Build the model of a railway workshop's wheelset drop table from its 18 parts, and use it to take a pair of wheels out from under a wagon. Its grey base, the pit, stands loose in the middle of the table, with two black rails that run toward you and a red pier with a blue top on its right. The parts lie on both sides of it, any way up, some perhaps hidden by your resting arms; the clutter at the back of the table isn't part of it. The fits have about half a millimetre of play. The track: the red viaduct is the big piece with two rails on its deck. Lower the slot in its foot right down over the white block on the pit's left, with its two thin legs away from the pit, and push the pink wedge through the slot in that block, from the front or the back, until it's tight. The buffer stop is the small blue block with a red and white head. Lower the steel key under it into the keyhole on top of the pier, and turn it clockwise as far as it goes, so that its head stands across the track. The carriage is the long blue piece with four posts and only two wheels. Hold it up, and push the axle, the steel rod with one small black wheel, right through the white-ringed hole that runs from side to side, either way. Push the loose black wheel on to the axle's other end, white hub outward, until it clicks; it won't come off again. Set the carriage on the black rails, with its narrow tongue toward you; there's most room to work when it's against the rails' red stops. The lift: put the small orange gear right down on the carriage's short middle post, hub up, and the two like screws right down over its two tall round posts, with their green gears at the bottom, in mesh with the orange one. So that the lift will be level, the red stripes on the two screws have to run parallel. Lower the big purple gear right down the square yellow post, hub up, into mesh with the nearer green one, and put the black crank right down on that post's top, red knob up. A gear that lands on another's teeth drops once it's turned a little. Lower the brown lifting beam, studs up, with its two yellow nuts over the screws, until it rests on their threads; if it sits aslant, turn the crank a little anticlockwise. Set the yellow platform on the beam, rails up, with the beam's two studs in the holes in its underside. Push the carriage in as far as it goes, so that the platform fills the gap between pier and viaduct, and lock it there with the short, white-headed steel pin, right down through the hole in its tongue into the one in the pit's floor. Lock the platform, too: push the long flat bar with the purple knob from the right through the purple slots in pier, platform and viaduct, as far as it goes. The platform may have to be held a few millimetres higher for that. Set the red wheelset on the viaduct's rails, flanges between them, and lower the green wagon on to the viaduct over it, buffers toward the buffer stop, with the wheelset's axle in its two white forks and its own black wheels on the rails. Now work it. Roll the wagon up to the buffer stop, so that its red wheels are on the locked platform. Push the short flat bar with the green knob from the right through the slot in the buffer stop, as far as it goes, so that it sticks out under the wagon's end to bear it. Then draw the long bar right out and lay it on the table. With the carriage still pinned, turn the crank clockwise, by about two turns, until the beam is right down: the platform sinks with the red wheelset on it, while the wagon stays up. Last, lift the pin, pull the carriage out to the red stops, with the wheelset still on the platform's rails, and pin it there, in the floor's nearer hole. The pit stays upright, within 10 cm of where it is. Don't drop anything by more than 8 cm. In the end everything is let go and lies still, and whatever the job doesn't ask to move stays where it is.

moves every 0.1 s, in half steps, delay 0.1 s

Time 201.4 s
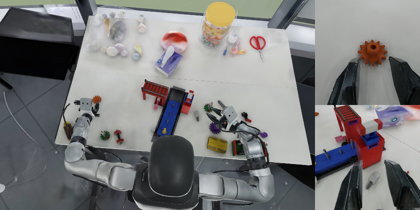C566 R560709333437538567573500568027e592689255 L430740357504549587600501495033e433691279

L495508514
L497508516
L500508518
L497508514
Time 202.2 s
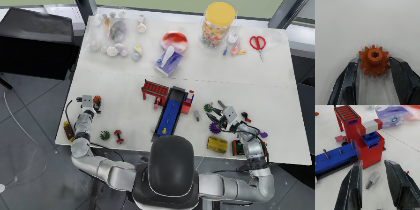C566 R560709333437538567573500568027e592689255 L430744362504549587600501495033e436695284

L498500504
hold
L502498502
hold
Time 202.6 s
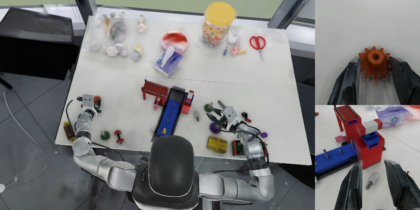C566 R560709333437538567573500568027e592689255 L430744363504549587600501495033e437696285

hold
L502496502
L500496502
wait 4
L500498502
L500498504
L500498504
hold
hold
hold
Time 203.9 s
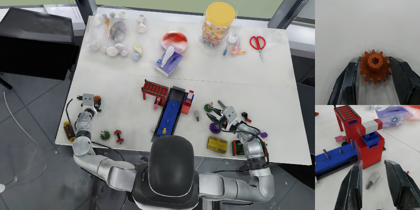C566 R560709333437538567573500568027e592689255 L430744363504549587600501495033e437696285

L500502500498500500473
L500502500498500500473
L502502498498500500486
L500502498500500500491
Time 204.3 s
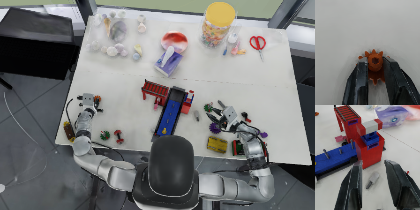C566 R560709333437538567573500568027e592689255 L430744363504549587600501495016e437696285

L500484498500500500491
L498468498500500500491
L504452498
L506442501
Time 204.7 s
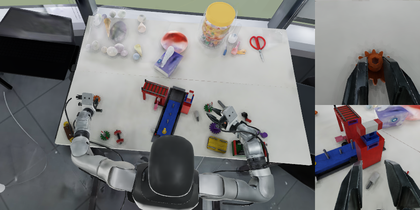C566 R560709333437538567573500568027e592689255 L429741363503550587600503494016e436693284

L506460501
L508484501
L504496502
L500496502
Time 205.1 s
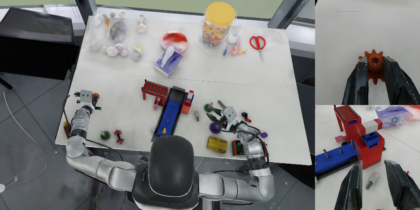C566 R560709333437538567573500568027e592689255 L430735363504550586600503494016e434689283

L498496502
L498496500
hold
hold
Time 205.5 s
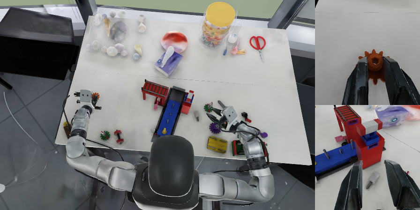C566 R560709333437538567573500568027e592689255 L430735363504550587600502495016e434689283

hold
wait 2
L522492496500508500490
L543484490500518500490
L567480486500526500490
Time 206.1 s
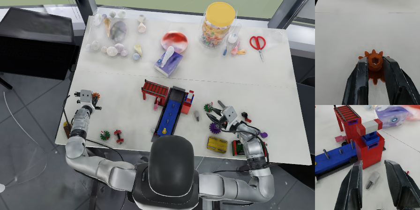C566 R560709333437538567573500568027e592689255 L432734362506550587600502492016e433688282

L581478485500530500490
L579480487502530498490
L579482485502530498490
L581484483500532500490
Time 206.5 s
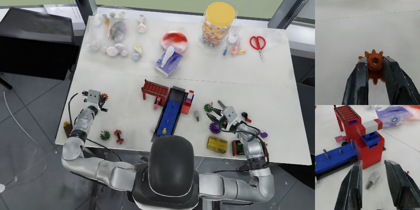C566 R560709333437538567573500568027e592689255 L443730360520550585597502477016e432684280

L577484483500530500490
L579486481500532502490
L583486482500534502490
L577488483502532502490
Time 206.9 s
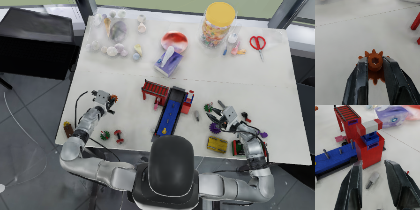C566 R560709333437538567573500568027e592689255 L456727356534549580592501460016e431682280

L577492481500530502490
L580492479500532502490
L575492481500530502490
L576496479500532500490
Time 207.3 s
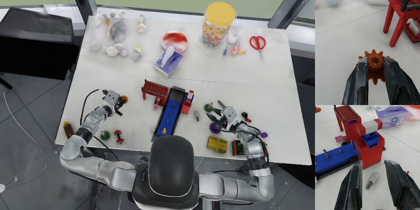C566 R560709333437538567573500568027e592689255 L469724353548549573583501445016e432681281

L582500478500534500490
L576498479500532500490
L574500479500532502490
L578502477500532502490
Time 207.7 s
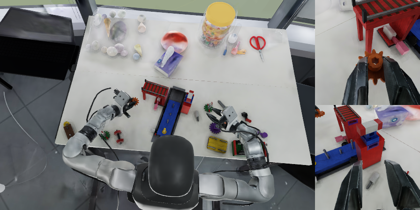C566 R560709333437538567573500568027e592689255 L481724350560548564572501431016e433683284

L574502479500530502490
L574504477500532502490
L580504477500534502490
L574504479500530502490
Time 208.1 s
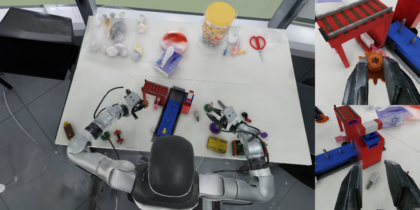C566 R560709333437538567573500568027e592689255 L494723346571548552559501419016e436686288

L572506479500530502490
L576508477500532502490
L571508481502530502490e533530531
L563510484502528504490e533528529
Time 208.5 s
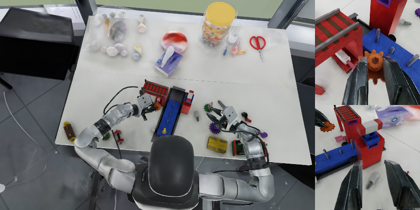C566 R560709333437538567573500568027e592689255 L507724342579548538543500410016e440689293

L559506487502526502490
L551504489504522502490
L545506490502518502490
L535504491502514502490
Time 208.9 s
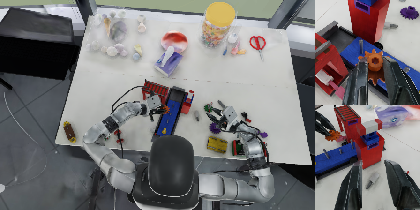C566 R560709333437538567573500568027e592689255 L516726340583548527531500405016e445693298

L526508494502512502490
L520512494502510502490
L520512496504508500490
L520508496504508500490
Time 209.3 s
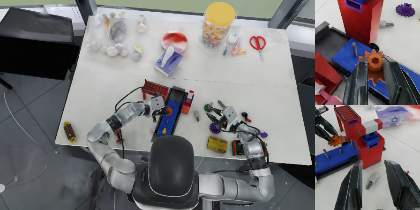C566 R560709333437538567573500568027e592689255 L519728339584550522526500403016e448695299

L520508494504508500490
L520512494502508500490
L520508494502508500490
L516504495502506500490
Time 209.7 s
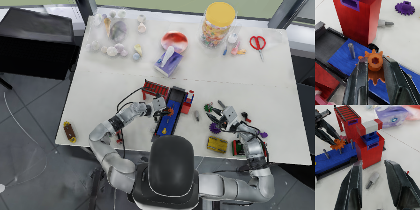C566 R560709333437538567573500568027e592689255 L521730339584549521524500403016e449696300

L512500495502506500490
L512496495504506498490
L512496495504506500490
L512496495
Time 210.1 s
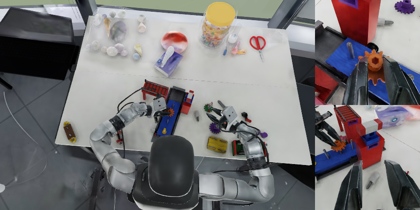C566 R560709333437538567573500568027e592689255 L521731339585549520523500403016e450697300

L510498495
L508496497
L506496497
L504496500
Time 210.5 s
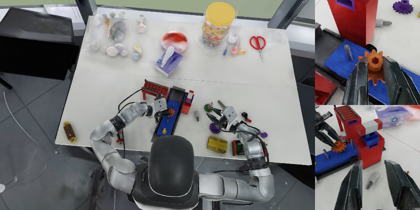C566 R560709333437538567573500568027e592689255 L522731338585549519522501402016e450697300

L502498500
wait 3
L502504500
L502510500
L500514500
L496516502498498500490
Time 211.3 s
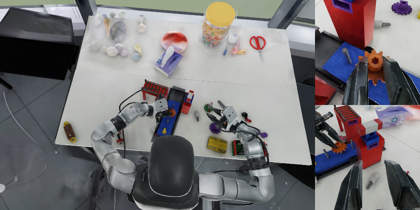C566 R560709333437538567573500568027e592689255 L523731338585549519520502402016e451697300

L494518501
L494518499
L494520499
L496522498
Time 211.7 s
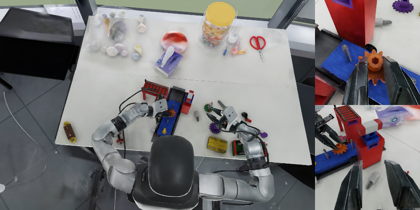C566 R560709333437538567573500568027e592689255 L523733338585549519521502402016e451698300

L496518500
L496522496
L495526494
L498522496
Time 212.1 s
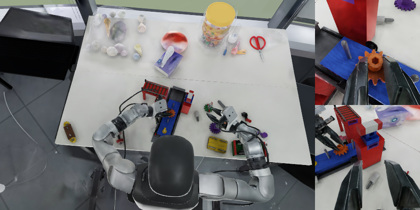C566 R560709333437538567573500568027e592689255 L523735338585549520521502402016e452699300

L498518498
L498512496
L498510496
L498508496
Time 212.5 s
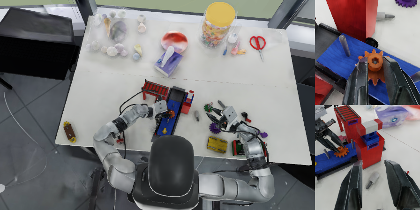C566 R560709333437538567573500568027e592689255 L523737338585549519521502402016e452700300

L498508496
L498508496
L498508496
L498506498
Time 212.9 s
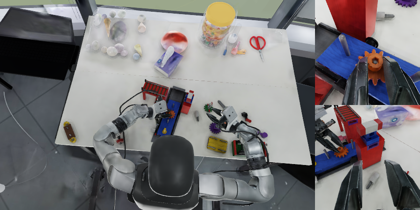C566 R560709333437538567573500568027e592689255 L523737338585549519521502402016e452700300

L498504498
hold
hold
L498502500500498500514
